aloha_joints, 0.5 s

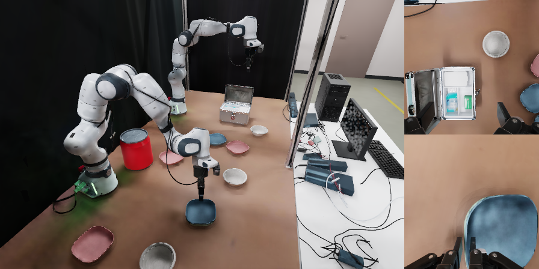R joints 14 24 -1 -127 -41 147 30, 541 -455 45, 13 -35 -93, 30 -88 37, 15. L joints 2 8 -11 -83 4 96 -6, 620 462 466, 8 3 -100, -4 -100 -3, 87. Camera 782 -1179 875, -27 82 -51, 95 31 0
[0.032, 0.138, -0.191, -1.456, 0.061, 1.672, -0.103, 0.99, 0.239, 0.413, -0.021, -2.225, -0.710, 2.559, 0.515, 0.17]

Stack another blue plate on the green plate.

[0.032, 0.138, -0.191, -1.456, 0.061, 1.672, -0.103, 0.99, 0.291, 0.300, 0.040, -2.290, -0.670, 2.491, 0.511, 0.17]
